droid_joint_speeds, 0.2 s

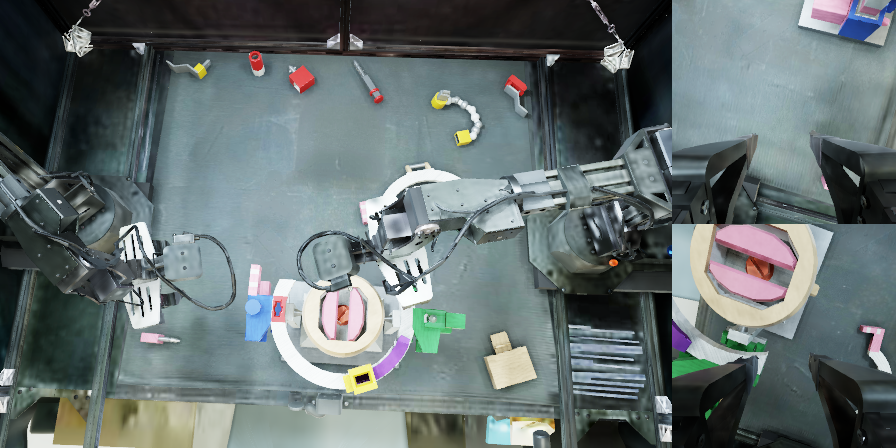R joints 12 3 -8 6 85 -5, -110 -78 254, -13 10 -99, 95 31 -9, 38. L joints -45 -25 39 19 70 -64, -120 261 170, 14 -29 -95, -97 -24 -7, 43. Camera -254 -10 1008, 27 1 -96, 4 -100 0

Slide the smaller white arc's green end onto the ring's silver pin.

[-0.55, -0.02, 0.48, -0.06, -0.34, -0.46, 0.36, -1.20, 0.19, 0.38, 0.38, -0.31, -1.20, 0.26]
